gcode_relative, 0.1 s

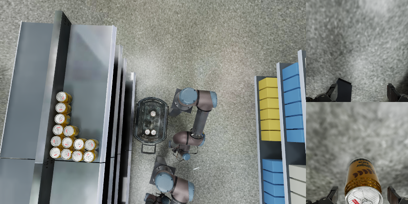R -135 60 -1098, 32 -26 -91, 64 77 1, 87. L -50 578 -914, 21 -37 -91, 87 50 0, 88. Camera 155 28 1300, 5 -15 -99, -96 -29 0

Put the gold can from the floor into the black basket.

T1 G91 G1 X0.0 Y0.0 Z0.0 A0.0 B0.0 C0.0 S83.6
